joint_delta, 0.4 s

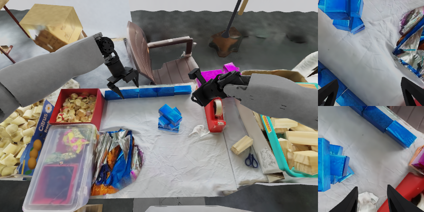R joints -57 -54 81 113 -87 -50 -25, 536 -100 225, 36 32 -88, 68 -73 1, 37. L joints 68 48 -85 -81 15 -16 84, 567 193 228, -36 -35 -86, -71 71 1, 84. Torso joints -241. Base. Head 0 60. Camera 161 61 802, 49 0 -87, -1 -100 -1

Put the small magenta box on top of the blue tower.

R481526533526465512444500 L515500487500506498494501 B500500500
